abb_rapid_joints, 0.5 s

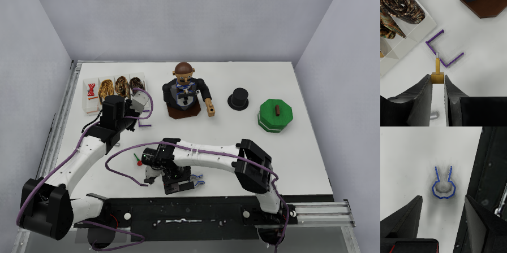R joints 72 116 93 -74 3 -28, 124 -6 70, 1 -13 -99, -99 -17 2, 68. L joints -17 70 45 -8 3 18, 349 201 152, 79 -30 -54, -48 -84 -24, 16. Camera -170 17 962, 50 -3 -87, -2 -100 3
T_ROB_R: MoveAbsJ [71.7,115.7,92.8,-73.5,2.9,-28.0], vmax, fine, tool0;
T_ROB_R: g_MoveTo 68.2;
T_ROB_L: MoveAbsJ [-17.3,69.5,45.4,-8.3,3.1,18.0], vmax, fine, tool0;
T_ROB_L: g_MoveTo 15.7;

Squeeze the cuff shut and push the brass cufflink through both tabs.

T_ROB_R: MoveAbsJ [72.2,115.9,92.4,-74.7,4.6,-27.9], vmax, fine, tool0;
T_ROB_R: g_MoveTo 68.3;
T_ROB_L: g_MoveTo 0.0;
